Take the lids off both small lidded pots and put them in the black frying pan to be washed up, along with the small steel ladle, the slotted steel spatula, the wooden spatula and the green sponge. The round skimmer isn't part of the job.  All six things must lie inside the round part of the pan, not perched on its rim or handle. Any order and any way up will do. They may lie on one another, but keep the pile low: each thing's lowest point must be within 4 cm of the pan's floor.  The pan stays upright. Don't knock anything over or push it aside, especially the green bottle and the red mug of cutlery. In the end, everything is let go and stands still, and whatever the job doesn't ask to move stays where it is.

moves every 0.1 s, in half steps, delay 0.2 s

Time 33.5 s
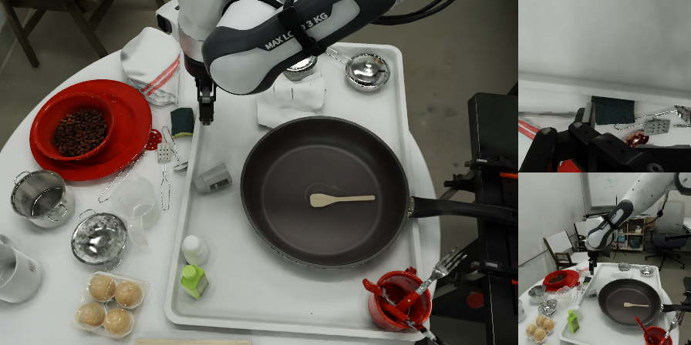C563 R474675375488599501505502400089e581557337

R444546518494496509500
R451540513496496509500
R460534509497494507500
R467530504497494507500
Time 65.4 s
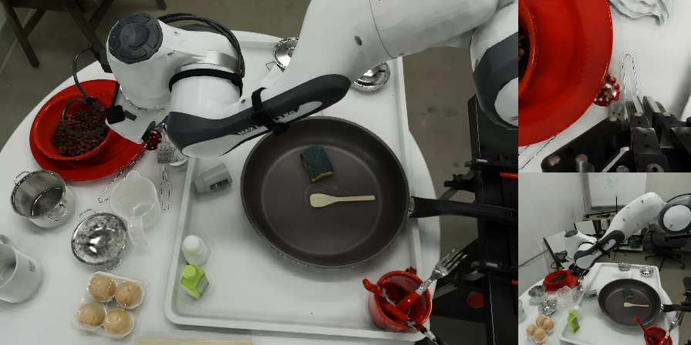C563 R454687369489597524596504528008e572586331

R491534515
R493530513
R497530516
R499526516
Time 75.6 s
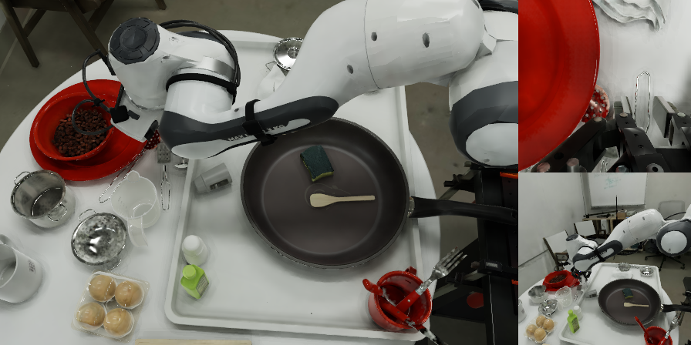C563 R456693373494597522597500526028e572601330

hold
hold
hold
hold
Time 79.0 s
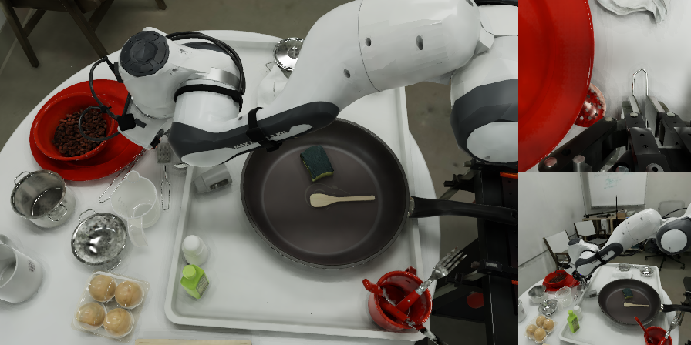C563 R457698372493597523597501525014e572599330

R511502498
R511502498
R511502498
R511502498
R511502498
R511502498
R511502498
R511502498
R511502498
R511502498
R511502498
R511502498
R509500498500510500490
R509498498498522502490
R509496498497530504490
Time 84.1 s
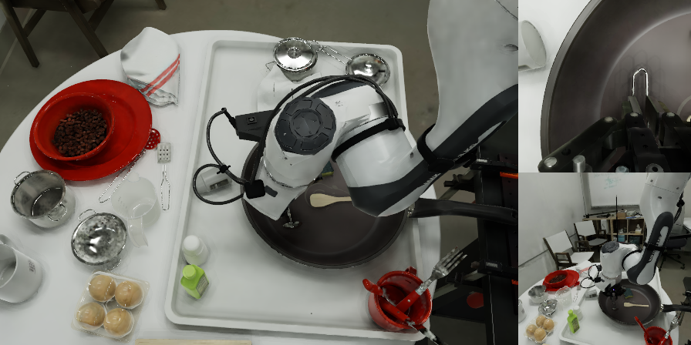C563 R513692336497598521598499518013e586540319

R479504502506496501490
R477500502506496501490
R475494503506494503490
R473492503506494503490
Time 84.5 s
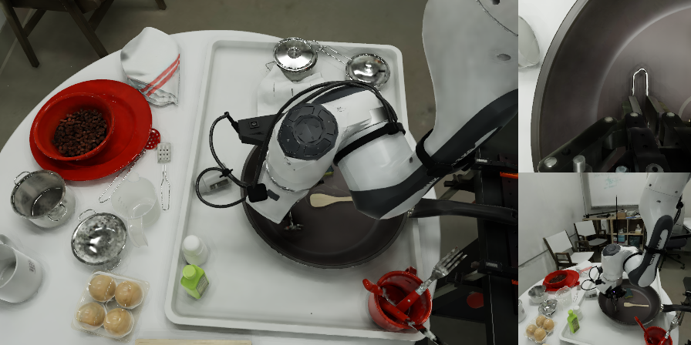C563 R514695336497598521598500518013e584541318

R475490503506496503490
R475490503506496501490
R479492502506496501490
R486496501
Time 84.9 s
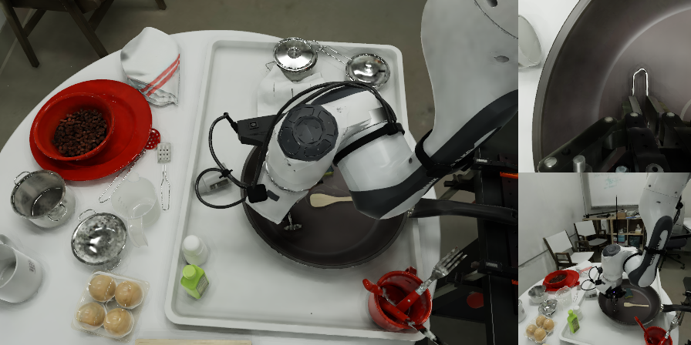C563 R513695336496598522598500519013e584542318

R495498503
hold
R505500505
R506500503
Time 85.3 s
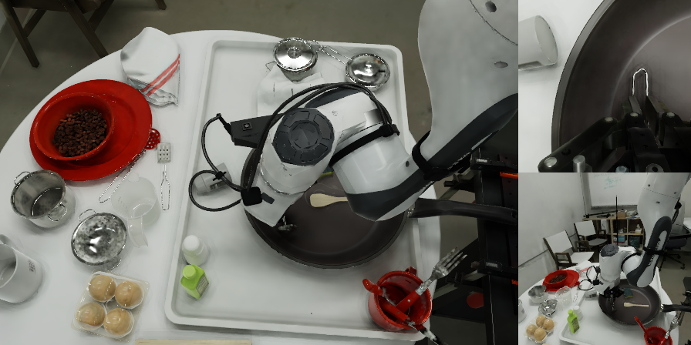C563 R510694336494597523598501521013e584542317

R504498501
hold
hold
hold
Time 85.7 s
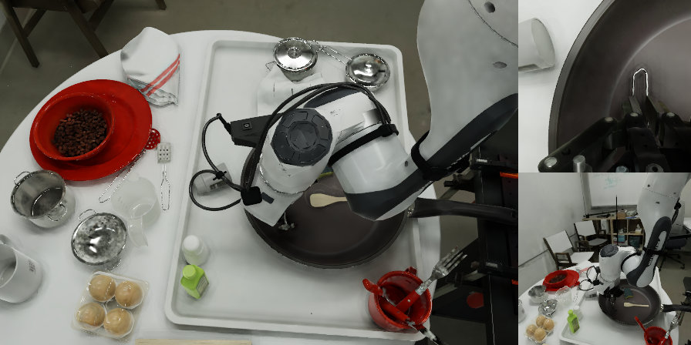C563 R511694337495597524598500520013e584542317

hold
R500498498498500500515
R500498498498500500515
R500498498498500500515
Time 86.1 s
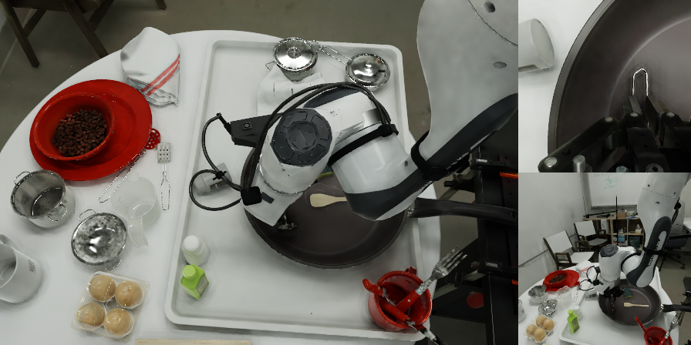C563 R511694337495597524598500520013e584542317

R500498498498500500507
hold
hold
hold
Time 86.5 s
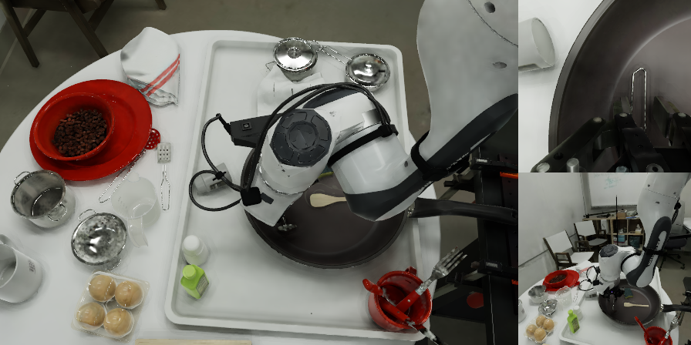C563 R511694336495597524598500520029e584542317

hold
hold
hold
hold
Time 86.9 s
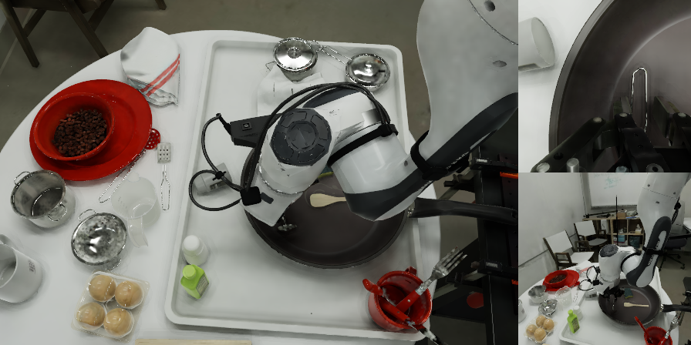C563 R511694336495597524598500520029e584542317

R500476500
R498454500
R485416505500500500520
R473386511500500502520
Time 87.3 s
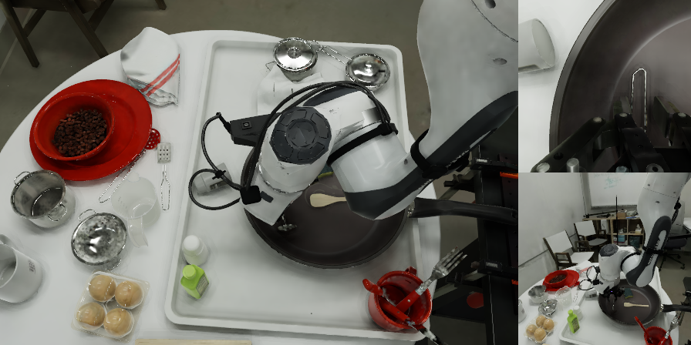C563 R510693337495597524598500520029e585541318

R454398518500500502517
R436424525500500502508
R425456529
R439486521
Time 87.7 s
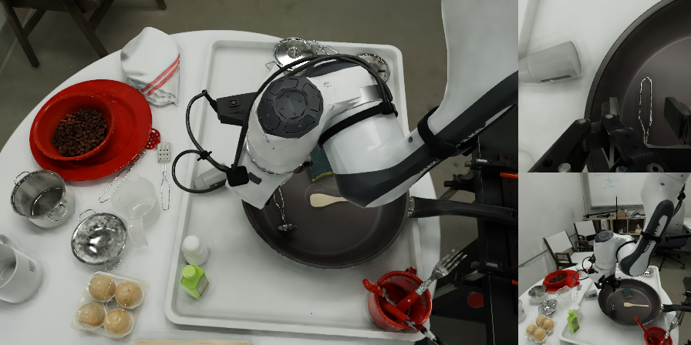C563 R505679339494597524598501520049e589535319

R431506522
R420518524
R405524527
R418526523
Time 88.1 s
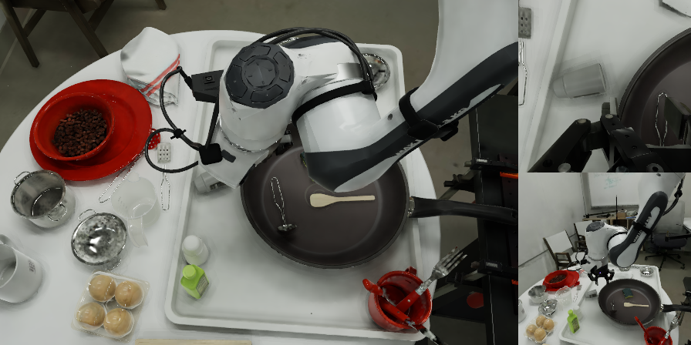C563 R496672343494597525598501520049e589536320

R414528524498500502500
R410528526
R399526528
R414524522
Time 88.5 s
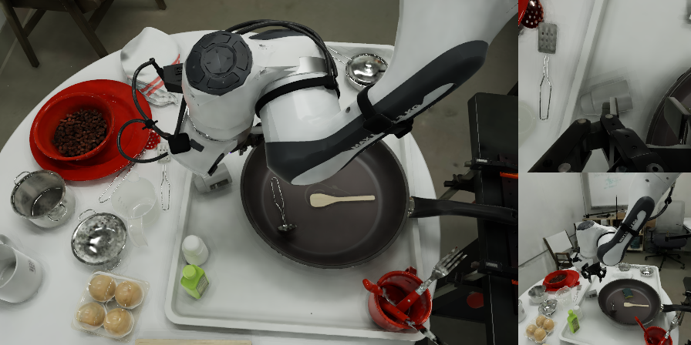C563 R485672347493597525598502520049e585542322

R410528524500500502500
R408532525
R399534528
R412534522
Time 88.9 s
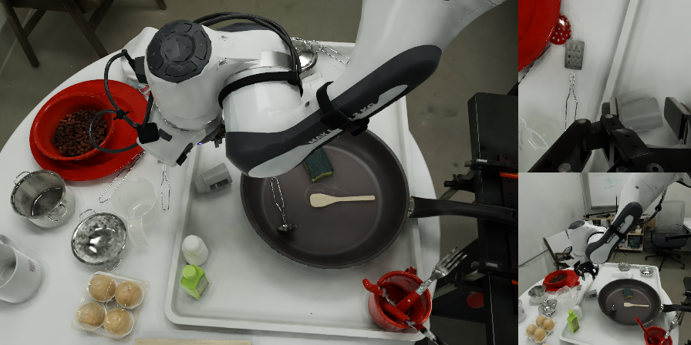C563 R474672351493597525598502520049e580550324

R417548521
R423560518498498502500
R428564517
R434564514
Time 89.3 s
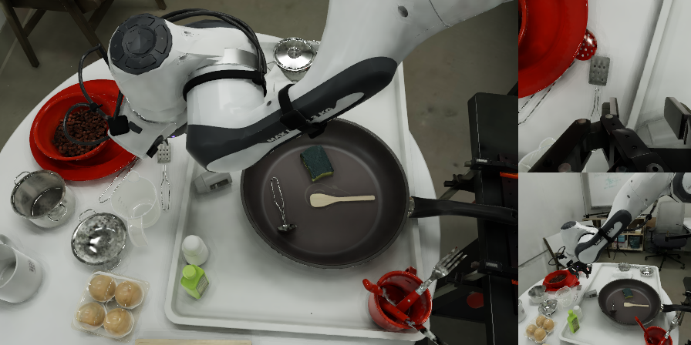C563 R463673355493597525598502520049e575561325

R443556510
R454552506
R463546501
R470544498
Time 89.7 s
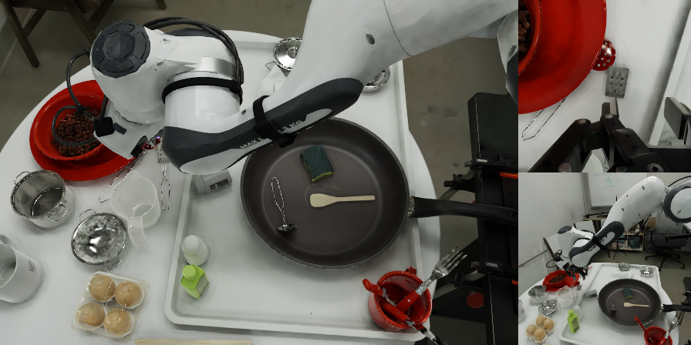C563 R457679358493597525598502520049e572574326

R474542495
R477540494499498504500
R479540494e496562491
R481538492
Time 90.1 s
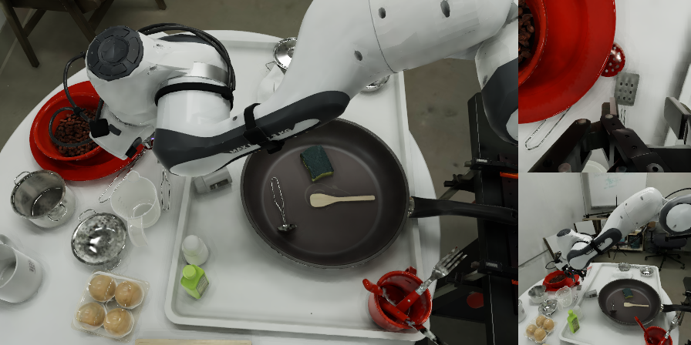C563 R454683359493597524598502520049e571582326

R485532491
R488526490
R490522488
R492520486
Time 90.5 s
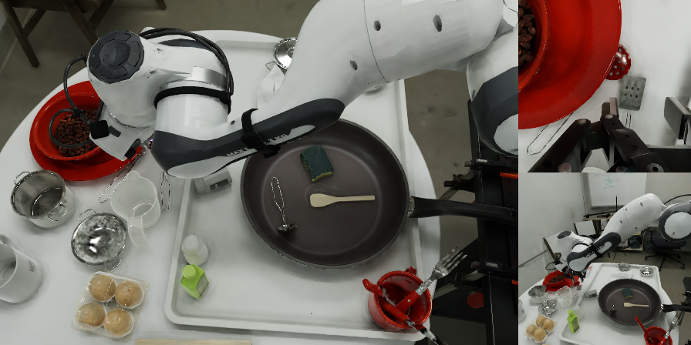C563 R452685360492597524598503520049e570587326

R492518486
R495520485
R494518489
R497514495
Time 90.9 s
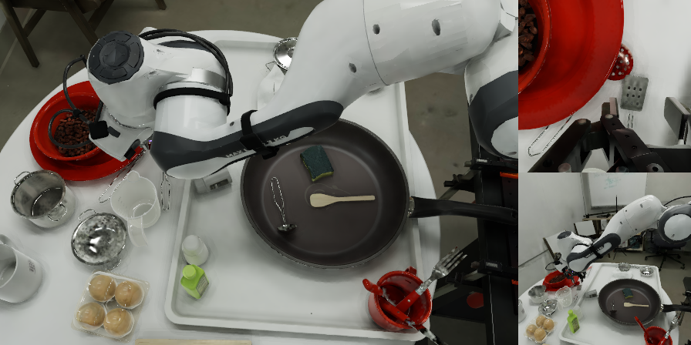C563 R452686359491597523598504520049e570588325

R498506502
R499500506
R499496506
R501496504
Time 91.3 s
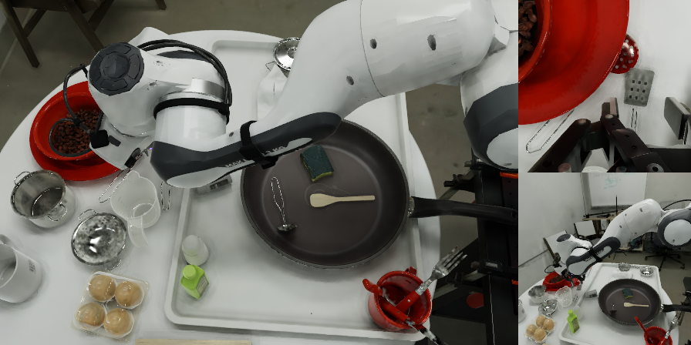C563 R451688357491597524598504521049e570591324

hold
hold
hold
hold
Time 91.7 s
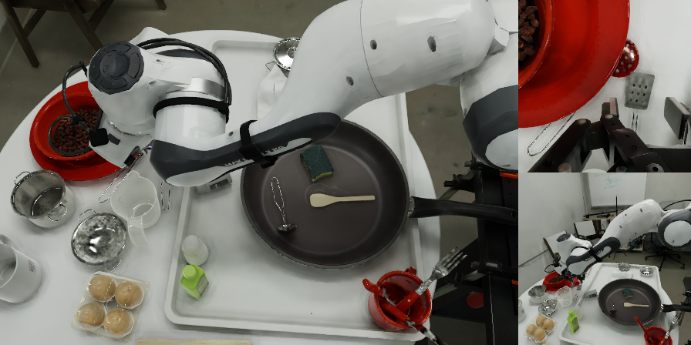C563 R451688358491597524598504521049e570591324

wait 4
R504508501500502500500
R506518503500504500500
R505526505
R502532509
R500532508
R496530509
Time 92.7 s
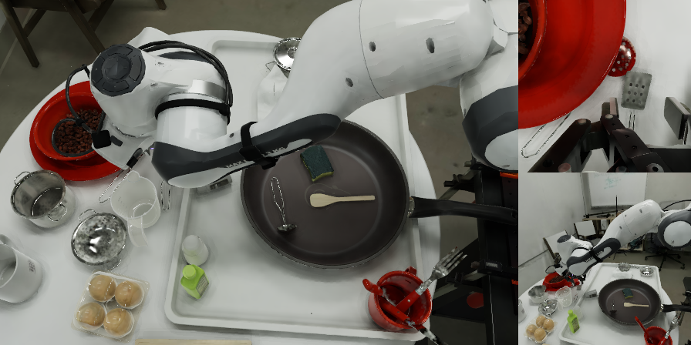C563 R452690358492597524598503521049e570592324

R490524508
R486522510501504504500
R486518510501504506500
R488518510e505550497
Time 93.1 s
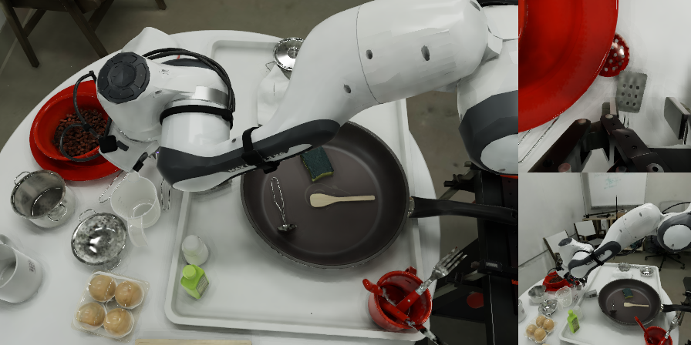C563 R454694359494597524598501521049e570594325

R490516508
R488510508
R486506508e505538497
R486504508e505536497
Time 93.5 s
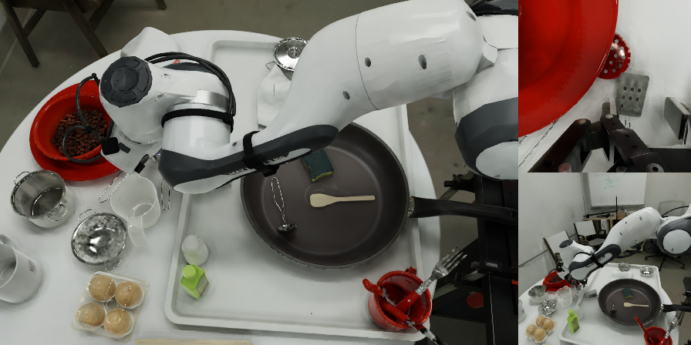C563 R454696359493597524598502520049e570597325

R489504506
R491504506
R491502504e503528496
R491500504
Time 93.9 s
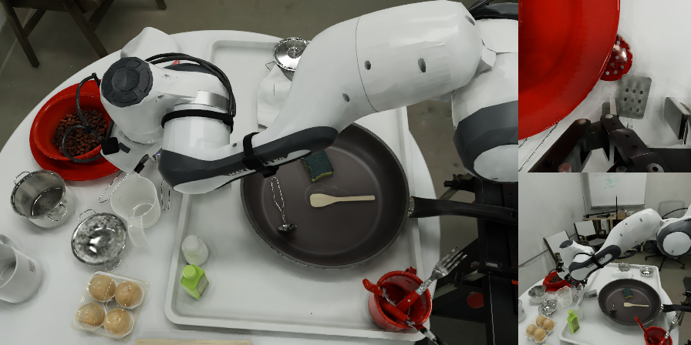C563 R453697359493597524598502520049e571599324

R493498503
hold
hold
R503498496
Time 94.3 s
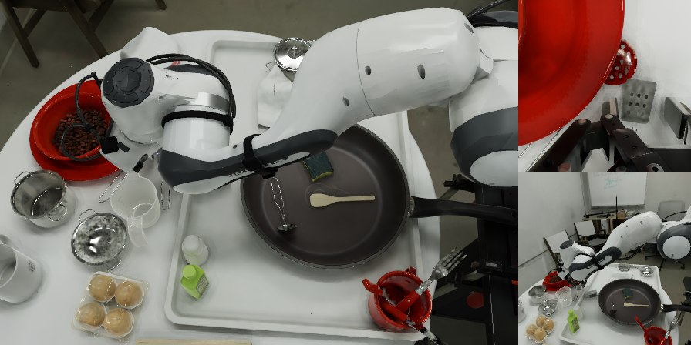C563 R452697360491597525598504519049e571601324

R503498496
R503500496
R503500496
hold
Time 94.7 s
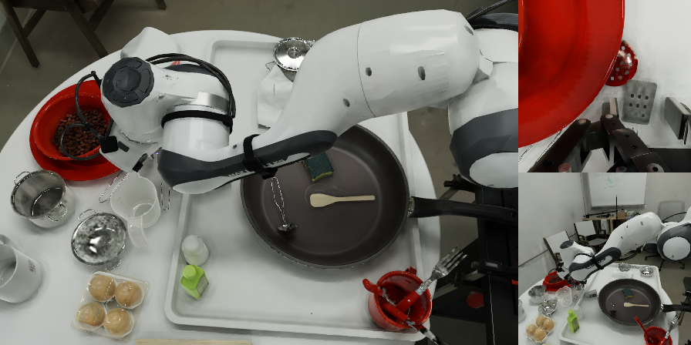C563 R452697360491597525598504519049e571602324

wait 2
R504504503
R503510505
R503510505e504524499
R501514506e507536497
R499514508e509546496
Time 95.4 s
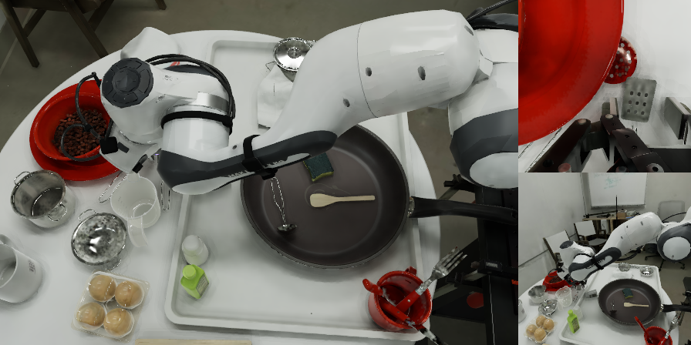C563 R452697360492597524598504519049e571602324

R498512512
R497512514
R497508516502500502460
R498506512502500502460
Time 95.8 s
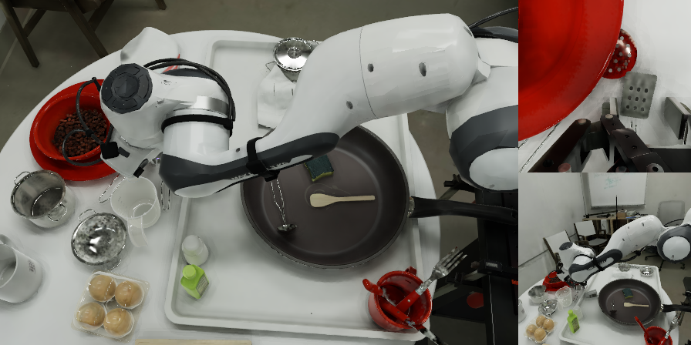C563 R453699359493597524598503519049e572605324

R498506510502500502460
R499508508500498500464
R499510506500498500473
R499510504500498500475
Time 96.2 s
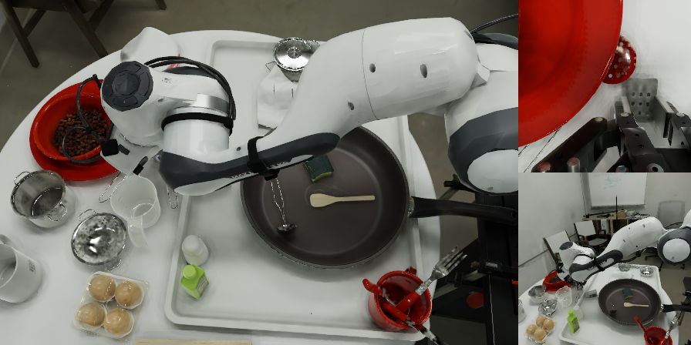C563 R452698360492597525598503519026e572607324

R502510502500498500475
R502510498500498498475
R503510496
R503510496
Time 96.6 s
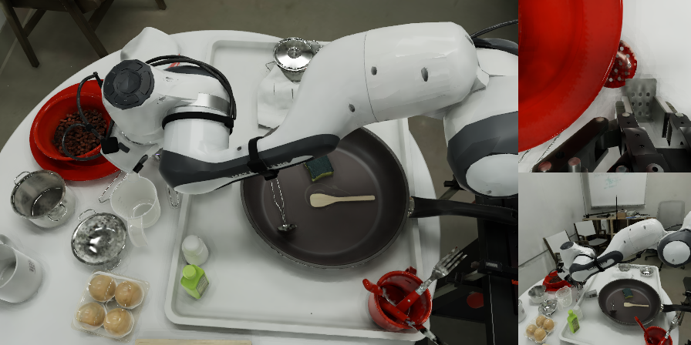C563 R452698361491596525598504518025e572609324

R503510496
R503510496
R503510496
R503510496
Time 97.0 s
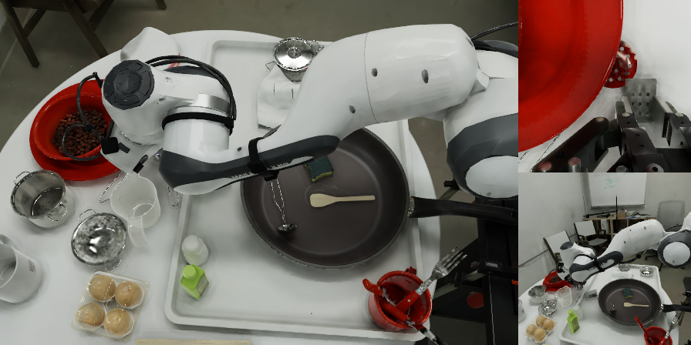C563 R452698361491596525598504518025e573610323

R503510496
R503510496
R503510496
R503510496
R503510496
R503510496
R511508496498514502490
R519506495497528507490
R519492495497528506490e487382534
R514480492497520507490e486356540
R513446496499516506490e482300554
R515412509499514506490e482250576
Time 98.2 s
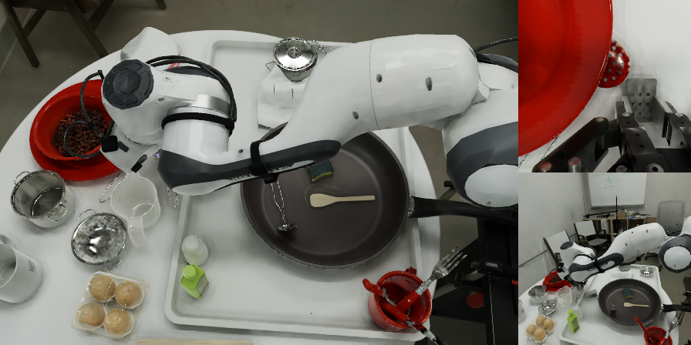C563 R453698360493597525599504512025e573614321

R534376515499512504490e491176604
R551350508500508502490e506120629
R549366499e511130649
R568372482e530108666
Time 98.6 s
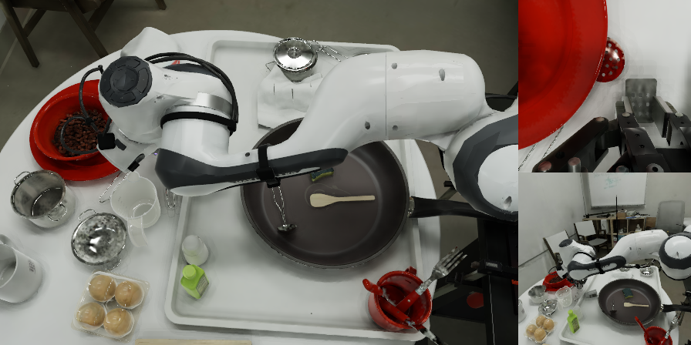C563 R454693360494596525600504508025e572615311

R587380472499496508490e549096680
R606382465500492510490e568084688
R601386470504492513490e570092690
R603388475504492513490e571096693
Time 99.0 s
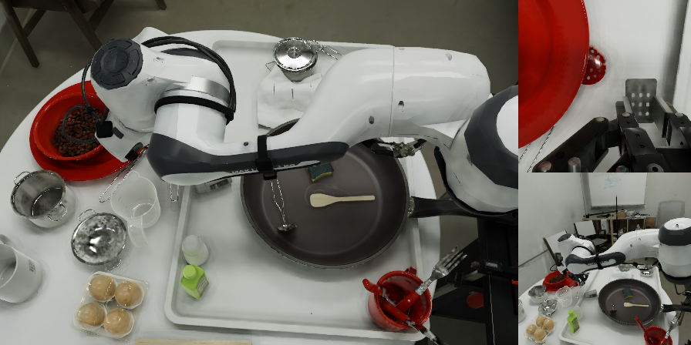C563 R458689360499597524600500505025e570607307

R609398482504494511490e571102697
R616412489502496511490e572106701
R623426495502496509490e574112703
R625436495502498509490e575118706
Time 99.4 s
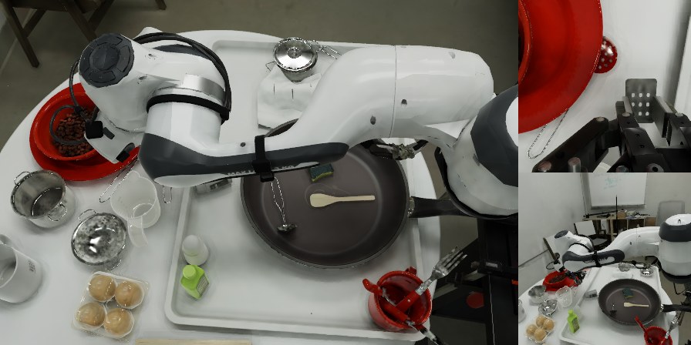C563 R455683357497597524600501507025e570605306

R625440493502496509490e575118706
R626440489502496509490e575118706
R654442480503494507490e588092704
R653442478503494507490e588092704
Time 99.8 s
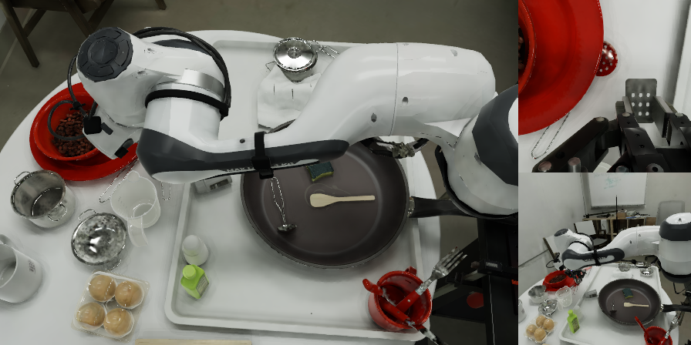C563 R455682358497597524600501507025e570604305

R653442476503494507490e588092704
R652440474502494509490e588092704
R650438471502494509490e588090704
R648436471502494509490e588090704
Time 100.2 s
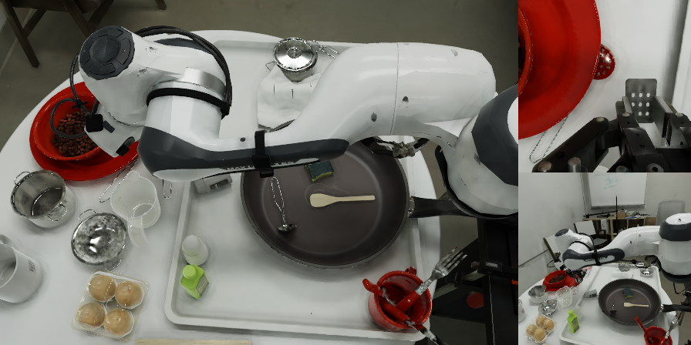C563 R455682359497597524600501506025e570604306

R648434471502494509490e588090704
R648434471502494509490e588088704
R648434473502494509490e588088704
R649432475502494509490e588088704
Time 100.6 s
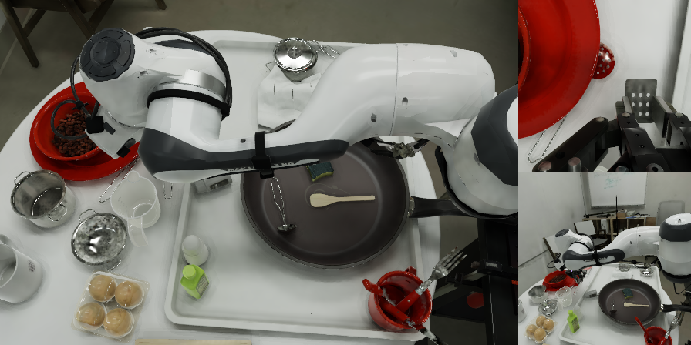C563 R455683358498597524600501506025e570604306

R650432480502496509490e588088704
R650432480502496509490e588088704
R650432480502496509490e588088704
R650432480500496508490e588088704
R500500500500500500490
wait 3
R499488504492492500490
R499476508486486499490
R500452512480486498490
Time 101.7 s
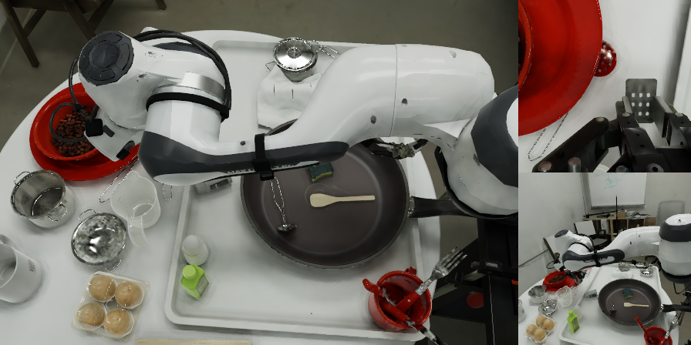C563 R455683358497597525600501508025e570604306

R499430514476488498490
R500420510474492495490
R502418500475496491490
R501430492477496492490
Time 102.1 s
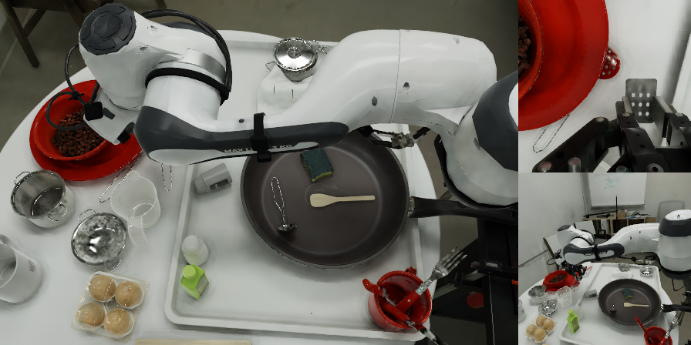C563 R454678361495598518599502513025e569602310

R500442490479498492490
R507460485485500493490e514468586
R514472482491500492490
R525482476498500491490
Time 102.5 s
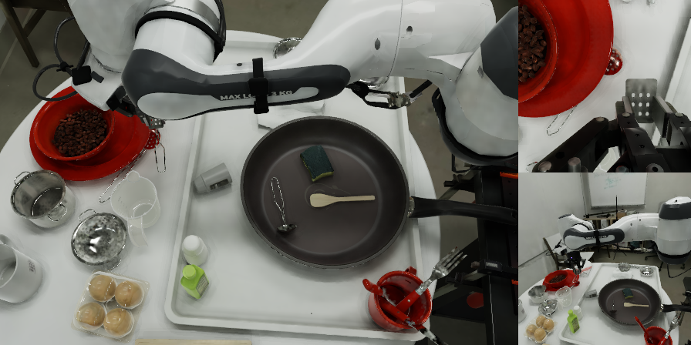C563 R453669362496600509599503515025e570595322

R535486474503502494490
R558488474507502495490e576440681
R583488481513502498490e593426688
R606498475516498499490e603416678
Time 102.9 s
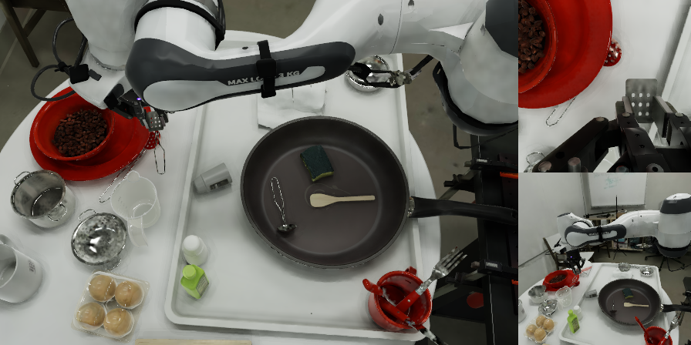C563 R454668360497600507599502515025e573593334

R623512442515492495490
R603524397512482492490
R574528369508478491490
R561518393511484496490
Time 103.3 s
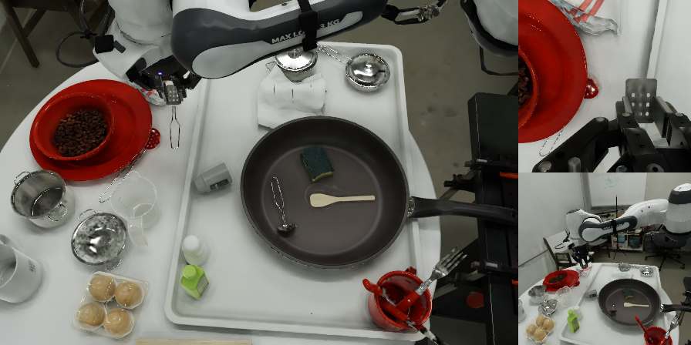C563 R464666371496599512600503507025e583586355

R537494454512494502490
R538480495515498505490
R536474513515500507490
R534476513517500509490
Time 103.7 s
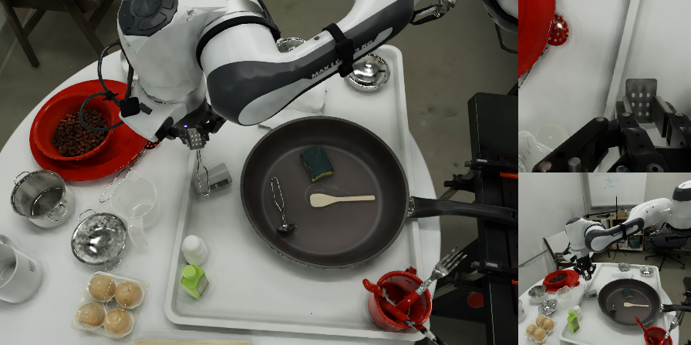C563 R473673353501599512599497515025e589583361

R527478507517500509490e529446520
R522478504517498509490e522448512
R516476503517498507490
R509472504515498507490
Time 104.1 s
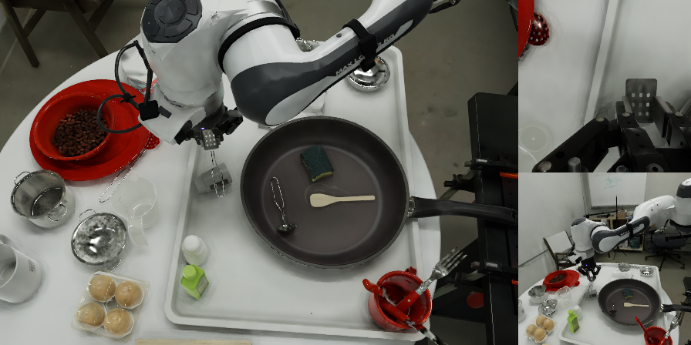C563 R479674353500599514599497514025e593581366

R507470505515500509490
R505470505515500509490
R503472507513500508490
R494472509513498508490
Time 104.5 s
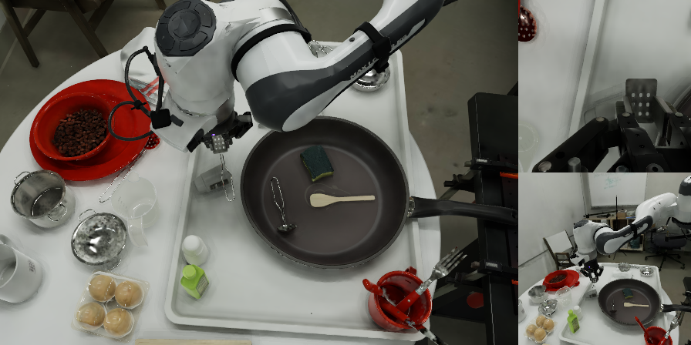C563 R483675352501599517599497515025e595578367

R488470510512498510490
R484468511512498510490
R482468511510498510490
R482468511510500510490
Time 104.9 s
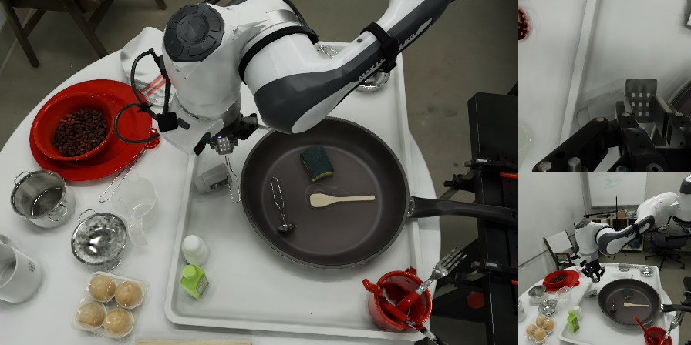C563 R485675352501598517599496515025e596577368

R486472510509500508490
R491480506507500503490
R495490503
hold
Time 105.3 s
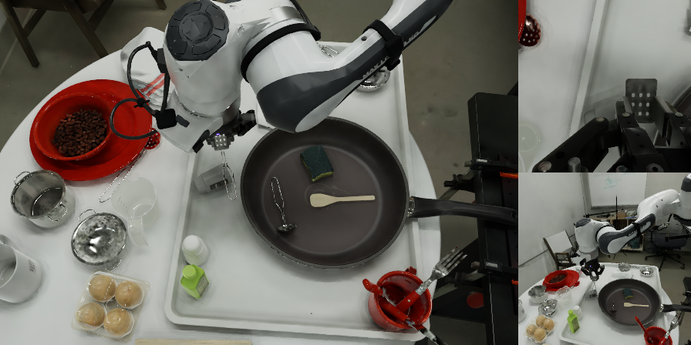C563 R484672353497598521599500515025e597575368

R496504499
R496506497
R496504497
R495502495
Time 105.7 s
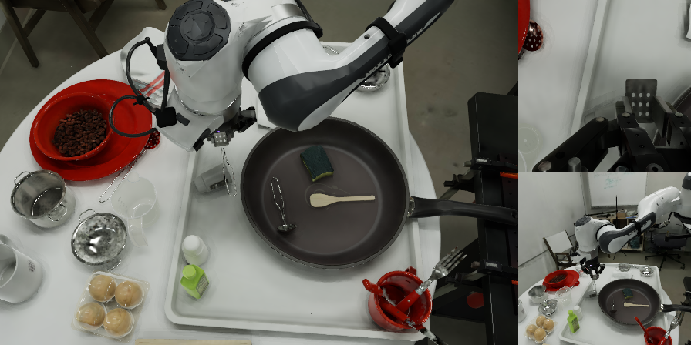C563 R484671354497597522599500515025e597573367

R494502497
R496502497
R496502501
R496502501
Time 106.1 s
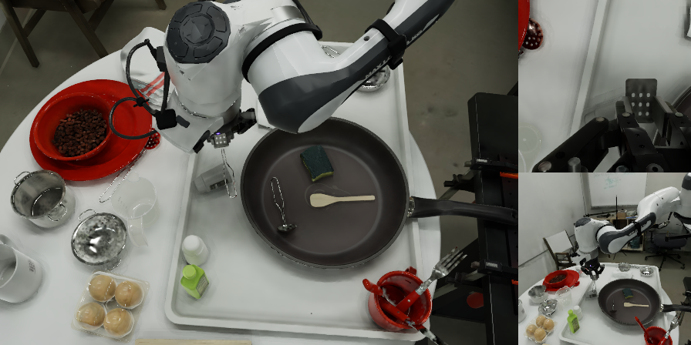C563 R484671353497597523599500515025e597573367

R498502502
hold
hold
hold
hold
